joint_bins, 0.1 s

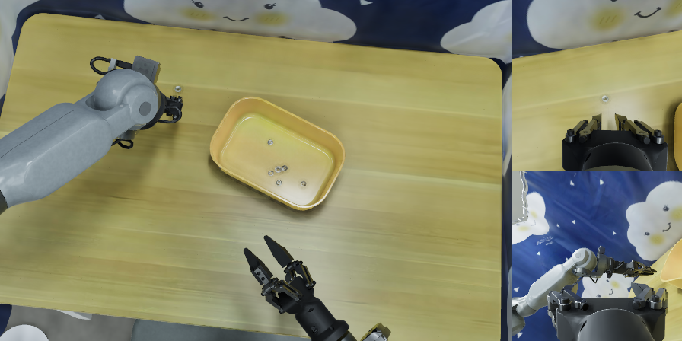R joints -62 30 -39 113 95 39 -27, 331 -19 220, 70 70 11, 44 -31 -84, 89. L joints -2 -54 58 -70 -102 39 -33, 630 184 49, 43 -7 -90, -18 -98 0, 25. Camera 114 -41 1333, 29 3 -96, 11 -99 0

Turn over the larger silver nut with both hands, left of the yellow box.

128 128 128 128 128 128 128 255 121 127 141 131 119 123 132 67
